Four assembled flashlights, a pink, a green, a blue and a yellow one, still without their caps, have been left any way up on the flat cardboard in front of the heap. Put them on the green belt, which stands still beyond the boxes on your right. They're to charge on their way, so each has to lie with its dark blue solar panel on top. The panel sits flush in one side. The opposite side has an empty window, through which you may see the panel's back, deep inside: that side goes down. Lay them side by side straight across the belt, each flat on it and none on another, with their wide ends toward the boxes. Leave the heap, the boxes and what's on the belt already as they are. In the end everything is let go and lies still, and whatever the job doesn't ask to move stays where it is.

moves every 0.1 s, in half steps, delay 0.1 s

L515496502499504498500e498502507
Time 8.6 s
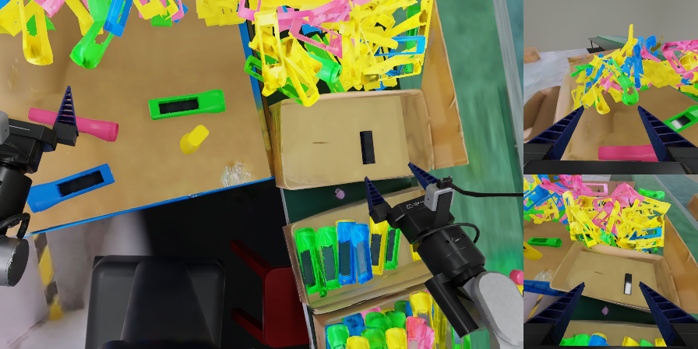C574 R617672254478558579596497529104e623588147 L453672289518525595598502481103e433667159

L556484508500512492500e490504525
L615466511498524484500e481506553
L665452503495538481500e474506580
L695444485491546482500e471502601
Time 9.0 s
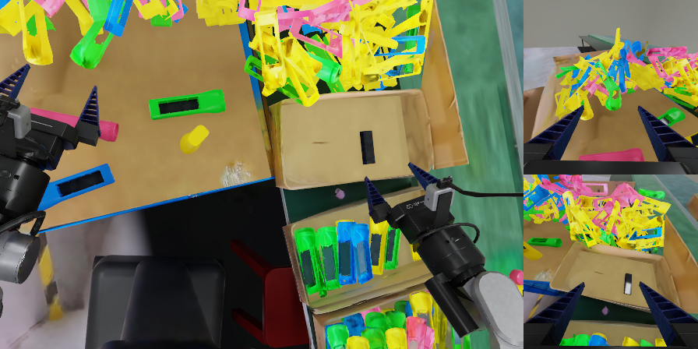C574 R617672254478558579596497529104e623588147 L469668290531526592595493470103e431667166

L704448459484550488500e470492618
L697462430481552497500e470480628
L667484412479548508500e471466632
L627510402478540518500e473450630
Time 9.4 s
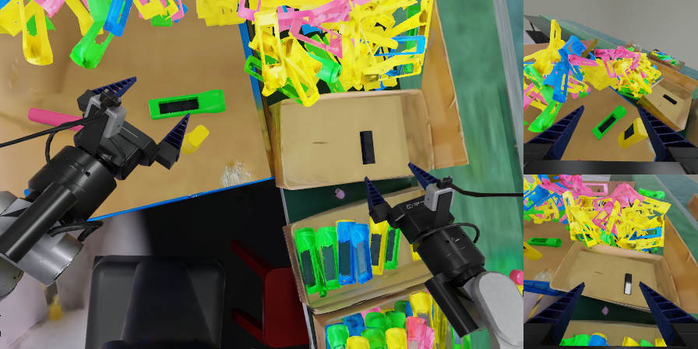C574 R617672254478558579596497529104e623588147 L508661280561534572579481442103e425665189

L580530406479530529500e478438624
L534542420483520536500e483430612
L495548443488510539500e485426597
L468544465492502539500e488428580
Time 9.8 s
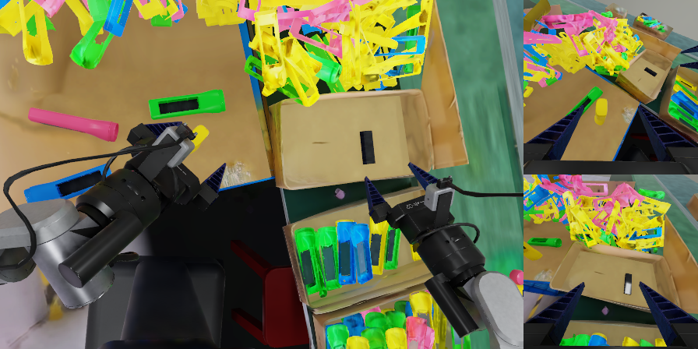C574 R617672254478558579596497529104e623588147 L521668262563557553571485432103e420653212

L456536483497498534500e492434562
L459522494500496525500e493448541
L471514500502496516500e496468524
L489504499502498506500e499488511
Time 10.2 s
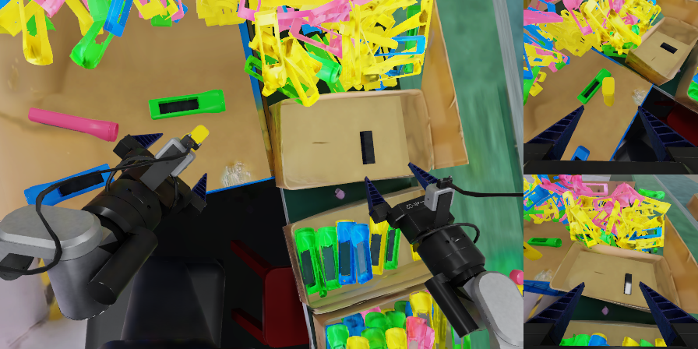C574 R617672254478558579596497529104e623588147 L513674259548570553575498434103e419641224

hold
hold
hold
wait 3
L512518513500500500460
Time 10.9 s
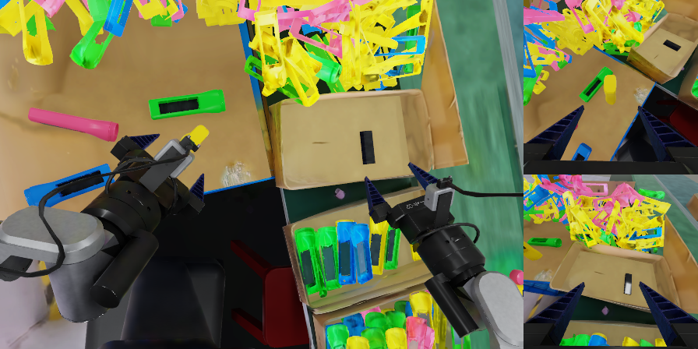C574 R617672254478558579596497529104e623588147 L512675259547570553575500434103e419640225

L526536526500502500460
L531546531498502501468
L530546533498500501487
L526538526
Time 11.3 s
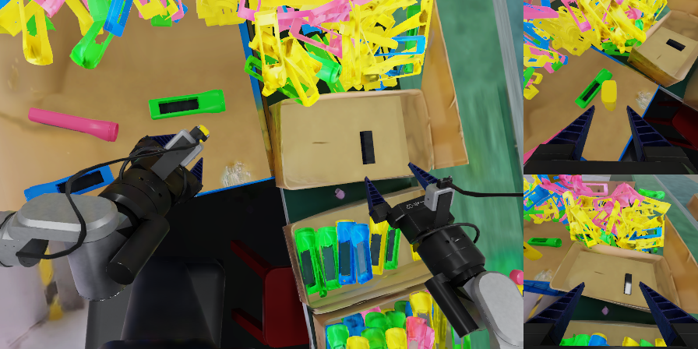C574 R617672254478558579596497529104e623588147 L517681264548570553575500433061e421642225

L520530520
L514520513
L511516511
L508510506500500500461
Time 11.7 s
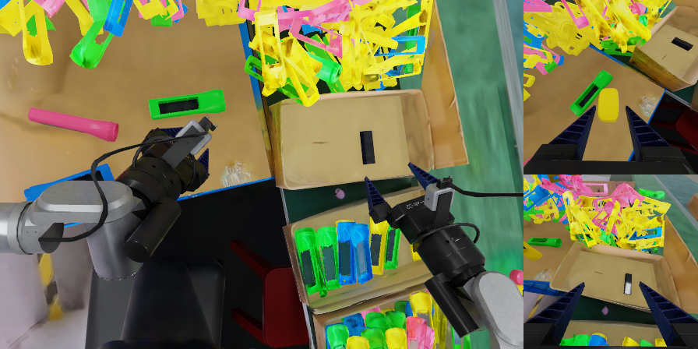C574 R617672254478558579596497529104e623588147 L520687268547571553575500434058e425644225

L505506503500500500461
L504502501500502500474
L504502499500502500484
L504502499500500500484
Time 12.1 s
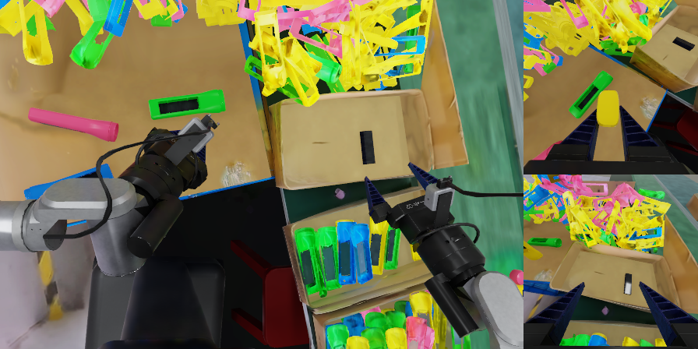C574 R617672254478558579596497529104e623588147 L521687269547570553575500434036e425644225

L501502498500500500484
L501474498
L501446498
L503424505
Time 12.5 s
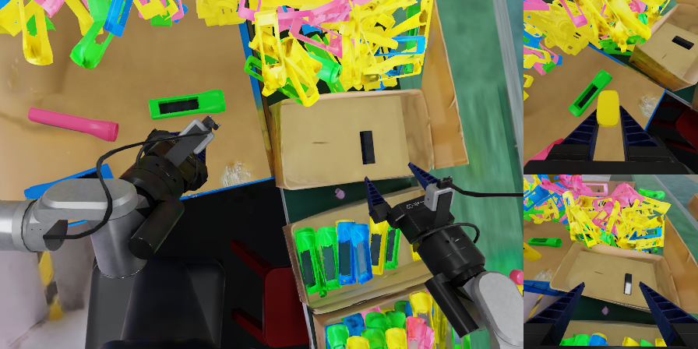C574 R617672254478558579596497529104e623588147 L521685268547571552575500433036e426643226

L502424506
L502454506
L501480504
hold
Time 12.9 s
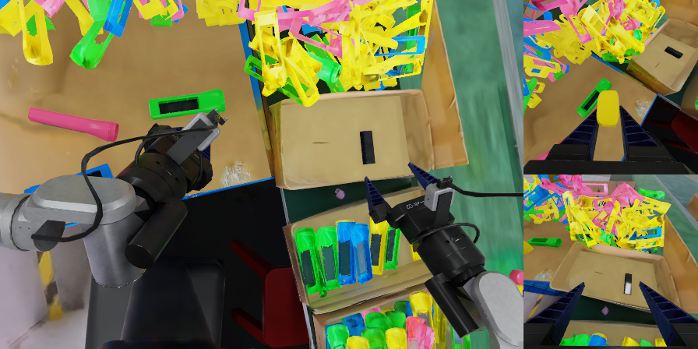C574 R617672254478558579596497529104e623588147 L521674269547571553574500433036e427639230

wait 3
L499500502498498499490e502498501
L500506506493492498490e505498505
L499512513487484497490e510494508
L501518512478478496490e517492510
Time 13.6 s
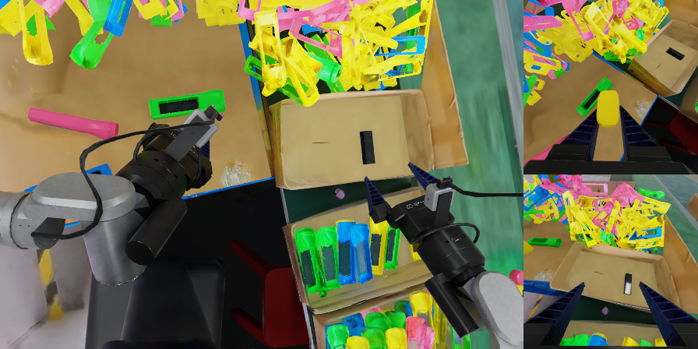C574 R617672254478558579596497529104e623588147 L521675269546572552577497437036e428638231

L500520515473472491490e518490512
L499520519468464490490e521488515
L501522518462458490490e527486517
L503520518460452488490e532482518
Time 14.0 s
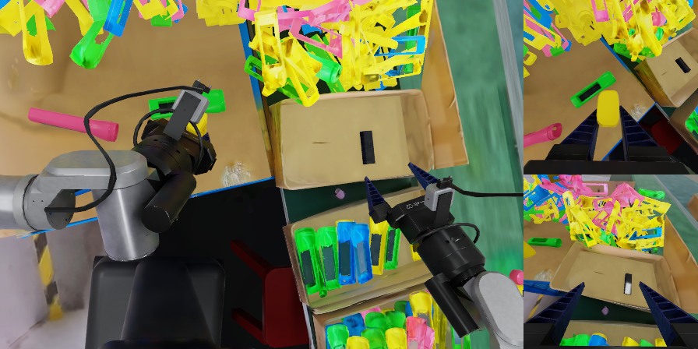C574 R617672254478558579596497529104e623588147 L521679272539580545589480459036e431636233

L503516518457446487490e532480518
L507512511453442488490e536478519
L510506508451438488490e538476519
L513500503449436489490e538474519
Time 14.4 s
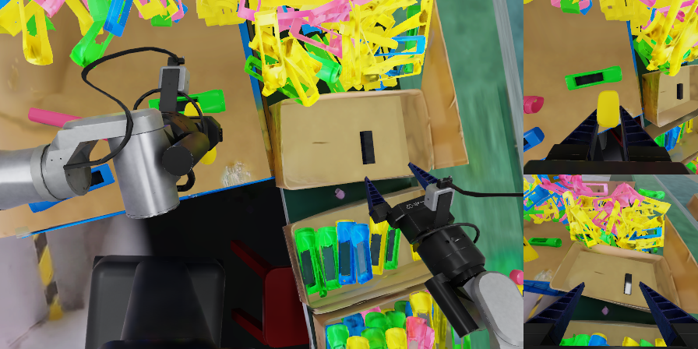C574 R617672254478558579596497529104e623588147 L521683274531590531594465506036e438632237

L516494500449436489490e538472517
L523486494449436489490e537472515
L526480489448436491490e537472513
L529474486448436491490e539472512
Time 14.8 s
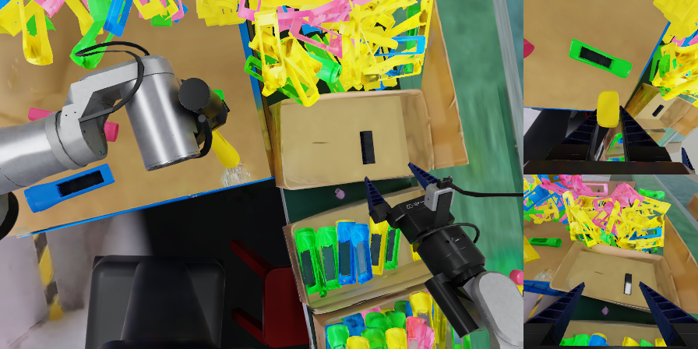C574 R617672254478558579596497529104e623588147 L525682272529595509575471560036e445627240

L531468485450440493490e536472509
L533464485451444497490e536472509
L535462484453448496490e535474507
L533462485458454497490e530476504
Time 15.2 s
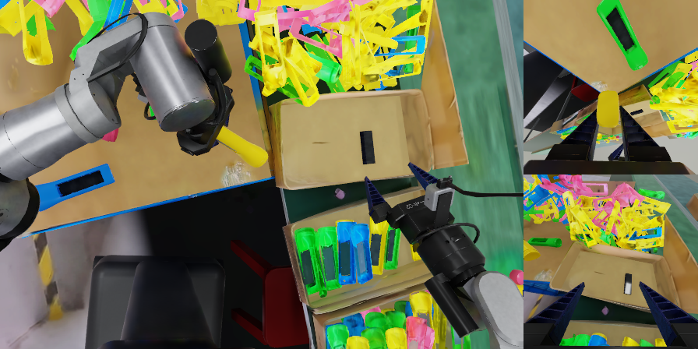C574 R617672254478558579596497529104e623588147 L531675269534593488540497592036e452621242

L529464486462460498490e526480503
L527464486467468499490e523482502
L522470488473474499490e519484501
L518478491481482499490e513488501
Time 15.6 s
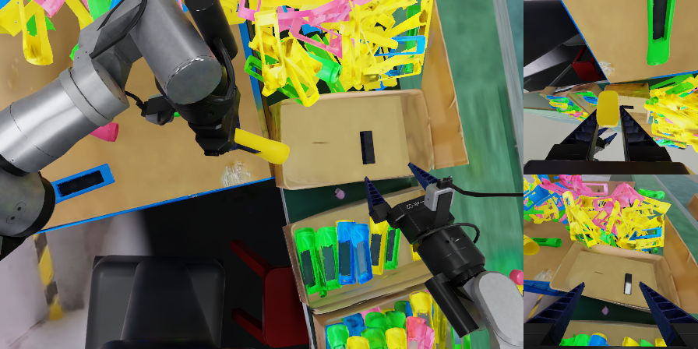C574 R617672254478558579596497529104e623588147 L536668266540588474514522597036e457617243

L513488494489490499490e510494499
L508494498496496499490e506498500
L504498499
hold
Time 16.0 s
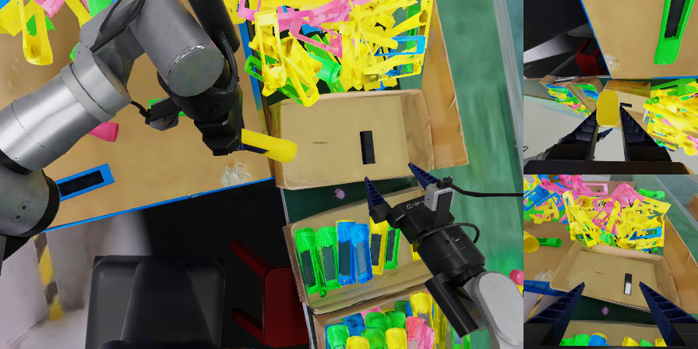C574 R617672254478558579596497529104e623588147 L538666265542586471508528596036e458616243

L503498497
L503498497
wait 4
R501500498501498498500e498504494
R504498491506494492500e495512481
R505500482511490487500e490526461
R499502473516486481500e483544446
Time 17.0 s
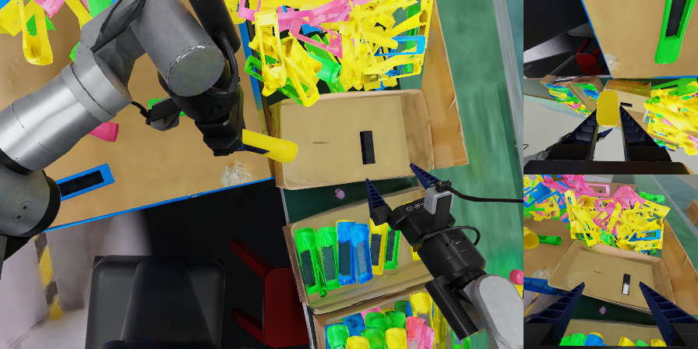C574 R617672253478557580594492532104e622590144 L538666265542586471508529596036e458616243

R488506472520480476500e477562436
R472514474524478475500e468580434
R454522481528474474500e459598439
R427526491532472473500e449616448
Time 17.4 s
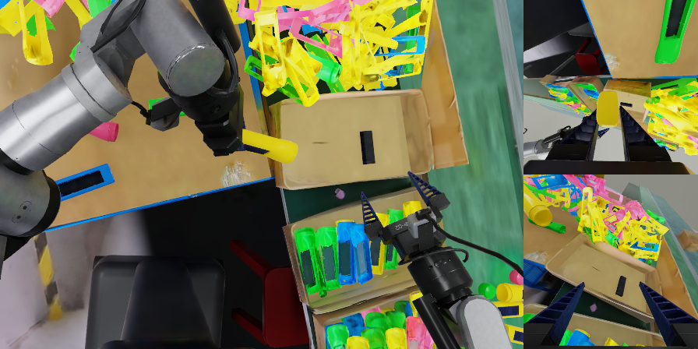C574 R614674247476548584585469542104e617604132 L538666265542586471508529596036e458616243

R401526508534470472500e438628463
R374520524538468473500e431634481
R356506541543466474500e423634500
R342494551543468476500e418628518
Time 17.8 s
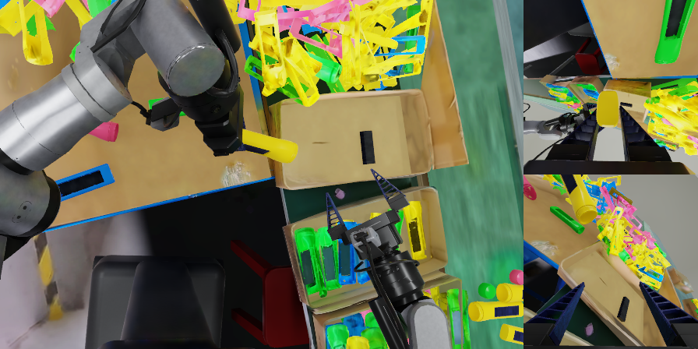C574 R594679249465533588564440547104e604628125 L538666265542586471508529596036e458616243

R338476558546472477500e415616531
R340460558544474480500e418598541
R354450552540478481500e425580545
R377448543535482484500e435562542
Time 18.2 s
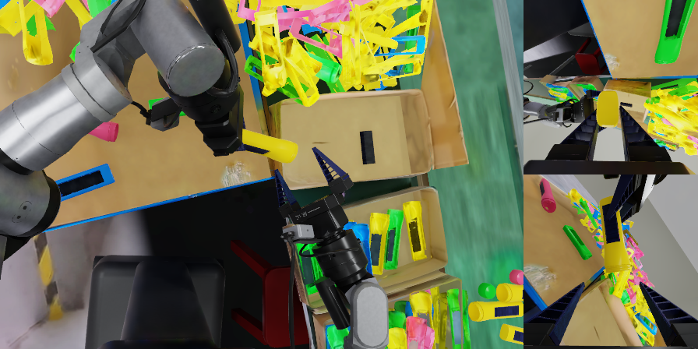C574 R562674260452513587543417536104e588650131 L538666265542586471508529596036e458616243

R405456532528486488500e452544536
R443470519517492493500e471524522
R477486506506496498500e488510509
R494496502
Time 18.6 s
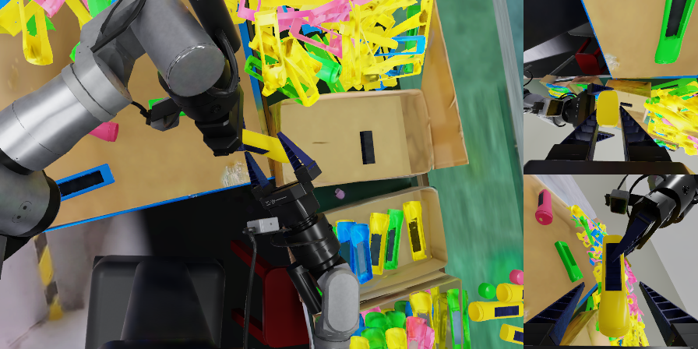C574 R547667265446503584534409525104e579658137 L538666265542586471508529596036e458616243

hold
hold
hold
hold
R501498502500500500460
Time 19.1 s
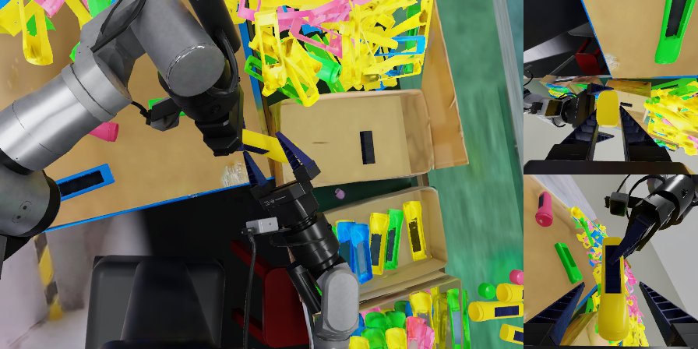C574 R546667265445502584534409525104e578659137 L538666265542586471508529596036e458616243

R501498502500500500460
R500498500502500499460
R500498500502500499460
R500500500500500500467e508496498
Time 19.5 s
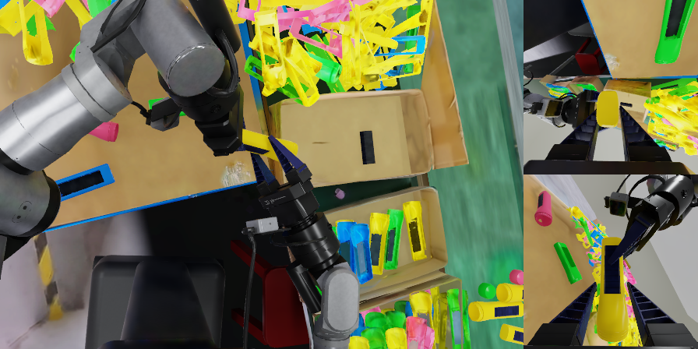C574 R546666265445502584534409524052e578659137 L538666265542586471508529596036e458616243

R500500500500500500482
R500500500500500500484
R500500500500500500484
R500500500500500500484
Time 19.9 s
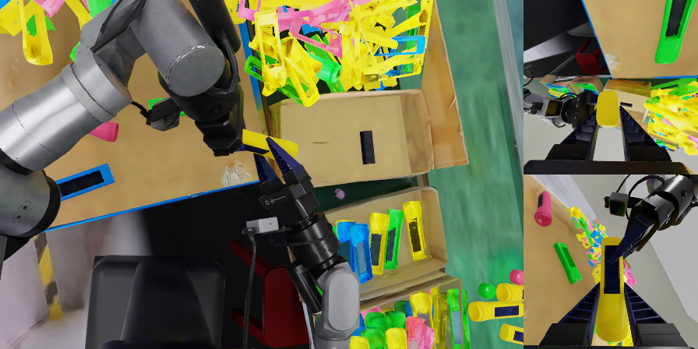C574 R546666265445502584534409524042e579659137 L539666265542586471508529595036e458616243

L500500500500500500540
L500500500500500500540
L500500500500500500540
L500500500500500500534
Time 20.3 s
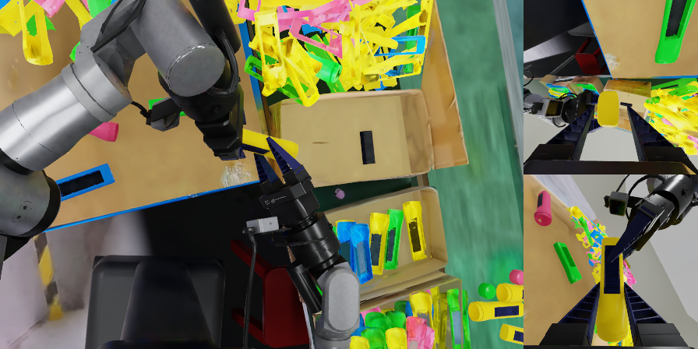C574 R546666265445502584534409524042e579658137 L539666265542586471508529595070e458616243

L500500500500500500521
L500500500500500500509
hold
hold
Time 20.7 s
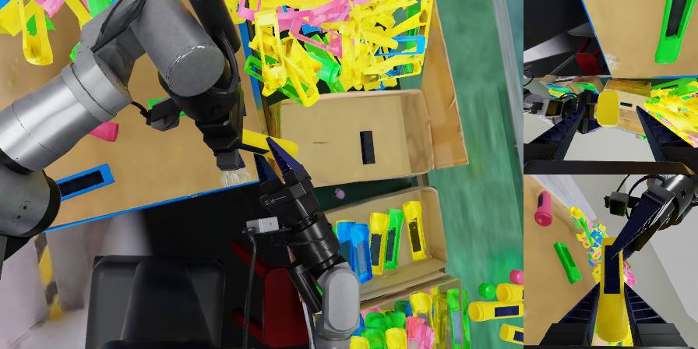C574 R546667265445502584534409524042e579658137 L539666265542586471508529595097e458616243

hold
R507498502500502500490e502500499
R528498511499508502490e504498501
R562500523499518504490e509498504
R601500535500528506490e517498508
R633500541500534508490e522498511
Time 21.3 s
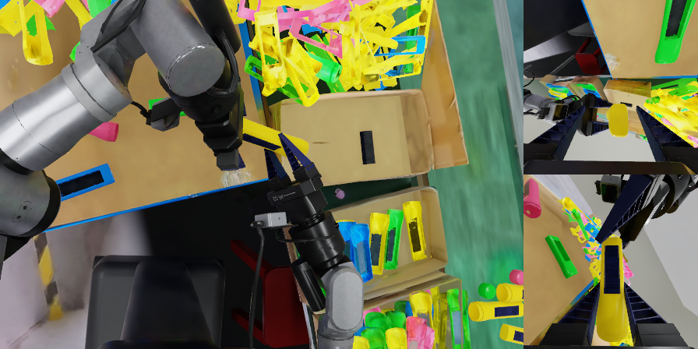C574 R555666269453501588538410521042e581658138 L539666265542586471508529595097e458616243

R666498540499542511490e525496514
R700498535499550513490e529494515
R727496526499558513490e531492516
R753496508500564515490e534492518
